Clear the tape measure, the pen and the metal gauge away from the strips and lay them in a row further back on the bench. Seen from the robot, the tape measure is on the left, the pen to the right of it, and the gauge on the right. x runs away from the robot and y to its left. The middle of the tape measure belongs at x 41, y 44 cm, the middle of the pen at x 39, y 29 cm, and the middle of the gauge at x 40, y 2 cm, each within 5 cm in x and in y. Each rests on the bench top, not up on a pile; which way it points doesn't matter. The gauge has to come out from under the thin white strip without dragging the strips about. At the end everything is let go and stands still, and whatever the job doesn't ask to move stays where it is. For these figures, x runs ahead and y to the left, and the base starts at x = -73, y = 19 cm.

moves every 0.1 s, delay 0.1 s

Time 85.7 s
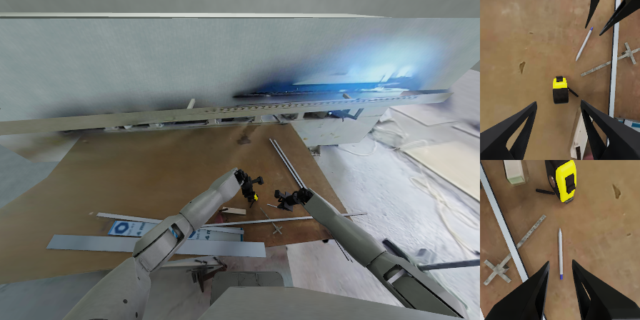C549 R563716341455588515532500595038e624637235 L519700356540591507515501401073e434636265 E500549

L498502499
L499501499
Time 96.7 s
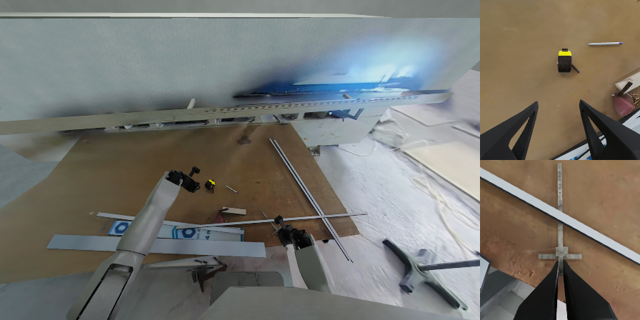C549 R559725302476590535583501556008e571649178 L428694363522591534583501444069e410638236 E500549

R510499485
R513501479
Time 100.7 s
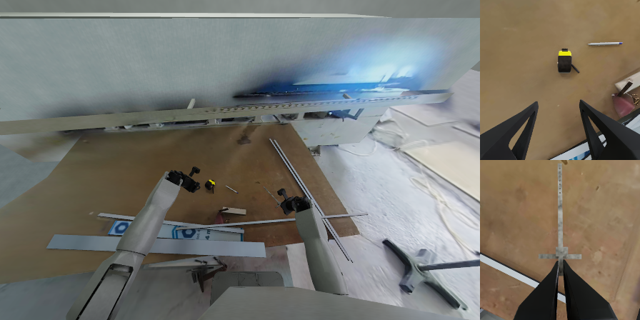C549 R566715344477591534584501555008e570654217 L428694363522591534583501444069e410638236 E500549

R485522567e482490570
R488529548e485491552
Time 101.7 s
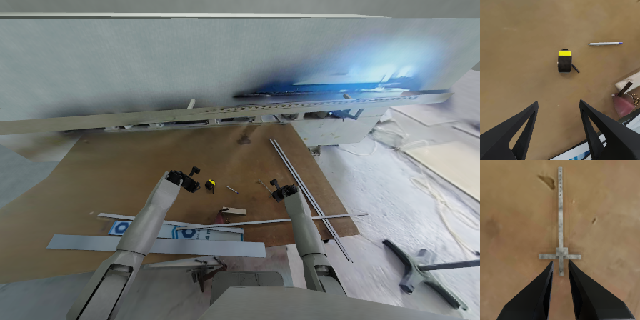C549 R561725362476590536583500556025e565652237 L428694363522591534583501444069e410638236 E500549

R501502499
R501489499
R501476499
R503464496
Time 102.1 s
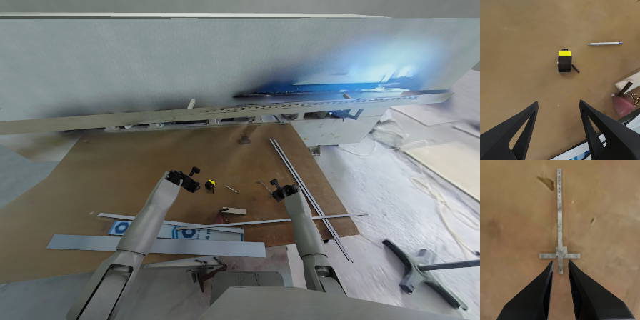C549 R561721362476590536583501555025e565652236 L428694363522591534583501444069e410638236 E500549

R507459493
R521462478
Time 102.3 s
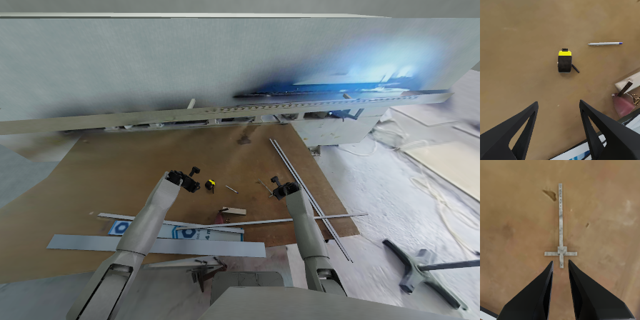C549 R561712361475590536583501555025e567653233 L428694363522591534583501444069e410638236 E500549

R531465466
R533473460
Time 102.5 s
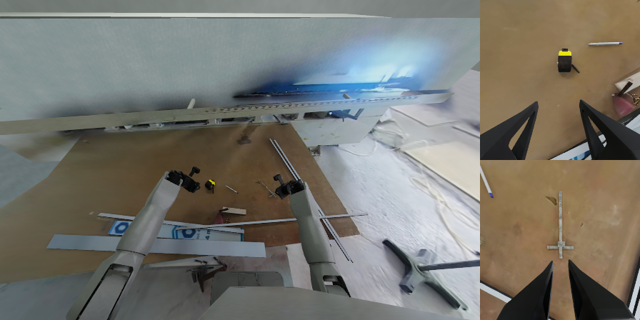C549 R565703356474589537583501556025e572653228 L428694363522591534583501444069e410638236 E500549

R532478463e510503467
R521484473e496502478
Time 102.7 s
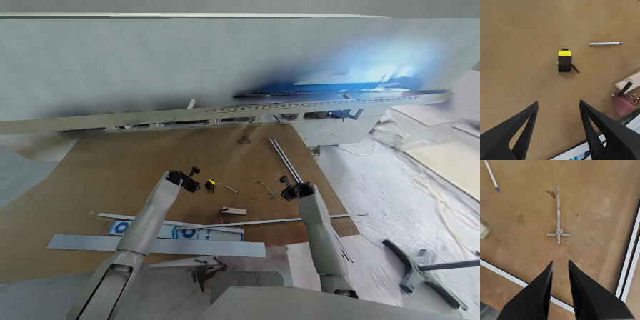C549 R574699348477591535583500556025e575654222 L428694363522591534583501444069e410638236 E500549

R508489483
R493495491
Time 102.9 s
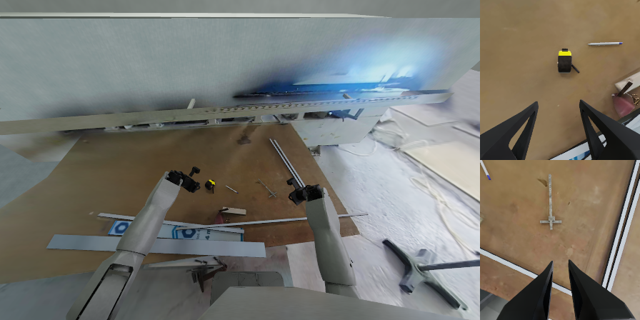C549 R578696345478591536584499555025e576654219 L428694363522591534583501444069e410638236 E500549

R498499497e495500498
Re495500500
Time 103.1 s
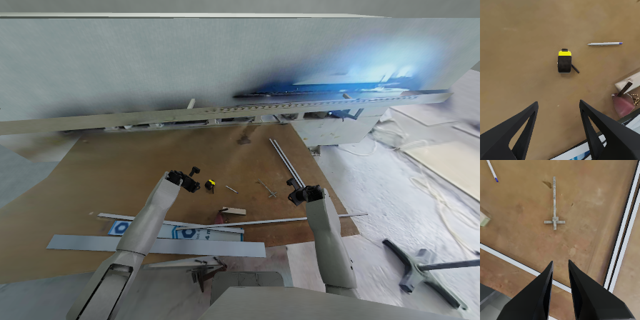C549 R577696344477590536583499555025e575654218 L428694363522591534583501444069e410638236 E500549

R497500499
R497500499
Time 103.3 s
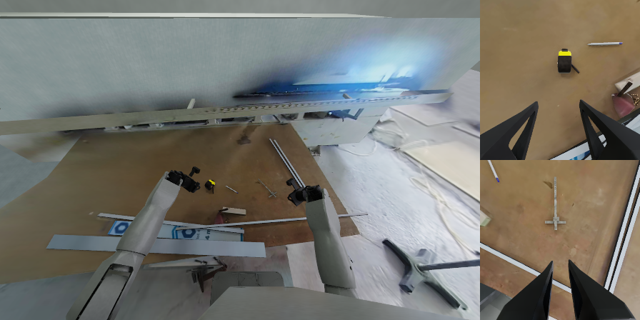C549 R577696344477590536583500555025e574655218 L428694363522591534583501444069e410638236 E500549

hold
hold
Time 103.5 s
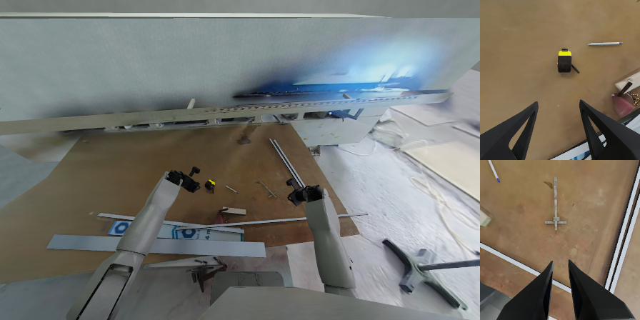C549 R577696344477590536583500555025e574655218 L428694363522591534583501444069e410638236 E500549

hold
hold
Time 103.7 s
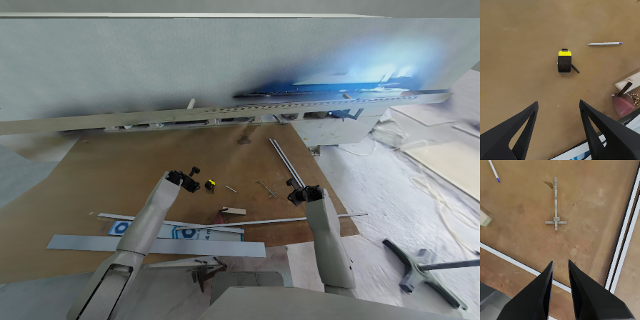C549 R577696344476590536583500555025e574655218 L428694363522591534583501444069e410638236 E500549

hold
hold
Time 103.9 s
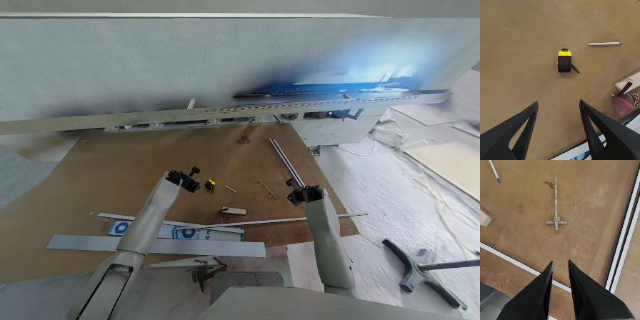C549 R576696344476590536583500555025e574655218 L428694363522591534583501444069e410638236 E500549

hold
hold
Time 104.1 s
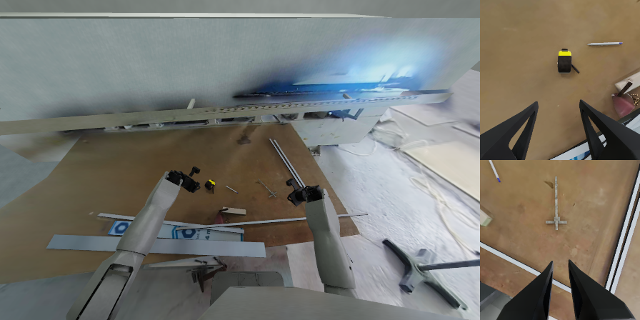C549 R576696344476590536583500555025e574655218 L428694363522591534583501444069e410638236 E500549

hold
hold
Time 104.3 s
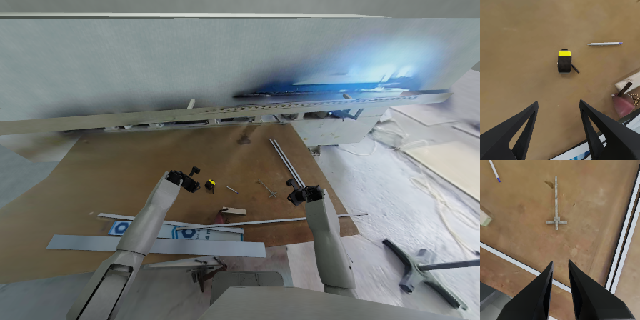C549 R576696344476590536583500555025e574655218 L428694363522591534583501444069e410638236 E500549

hold
hold
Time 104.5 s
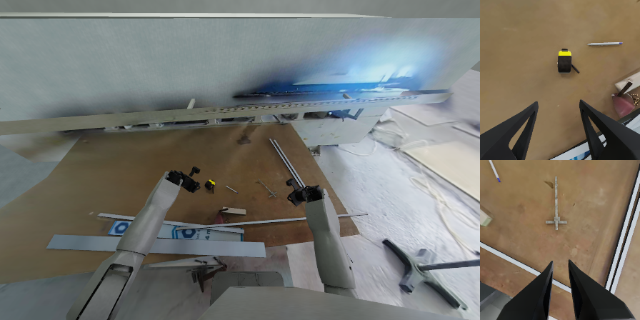C549 R576696344476590536583500555025e574655218 L428694363522591534583501444069e410638236 E500549

done
